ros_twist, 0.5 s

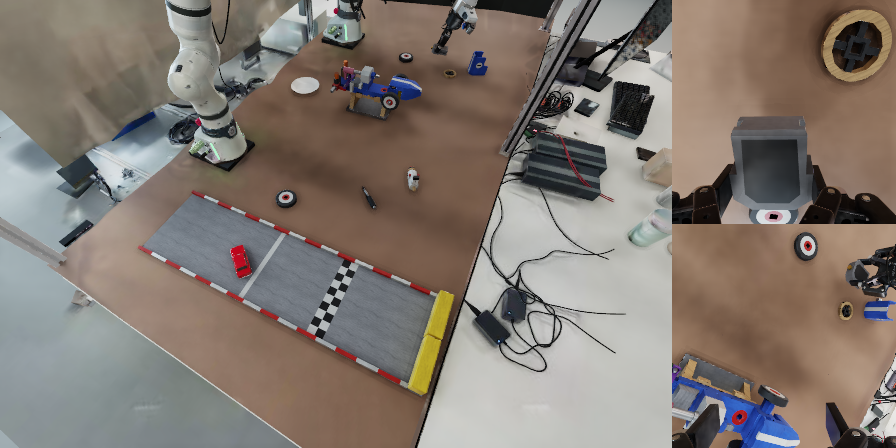R 319 116 351, 39 27 -88, 68 56 48, 88. L 512 509 80, -32 -12 -94, 20 -98 5, 65. Camera 846 -1128 869, -28 48 -83, 87 49 -2

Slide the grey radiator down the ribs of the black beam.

right_twist: {linear: {x: 0.000, y: 0.000, z: 0.000}, angular: {x: 0.00, y: 0.00, z: 0.00}}
right_gripper: {position: 0.088}
left_twist: {linear: {x: -0.048, y: -0.119, z: 0.071}, angular: {x: -0.14, y: 0.25, z: 0.25}}
left_gripper: {position: 0.026}
